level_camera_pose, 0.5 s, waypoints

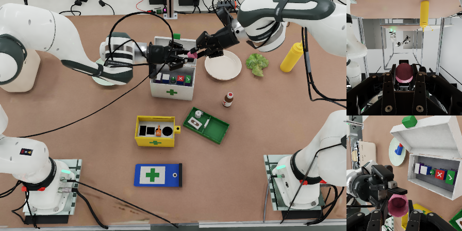R 89 752 645, -78 63 0, 63 78 0, 37. L 70 770 645, 100 10 2, -2 -1 100, 35. Camera 1070, 0 90 44, 100 0 0
R522688411422563500563578500037 L517692411600510502498499600035

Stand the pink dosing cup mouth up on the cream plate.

R522688412423563500563577501000 L518692410600508502498500600000
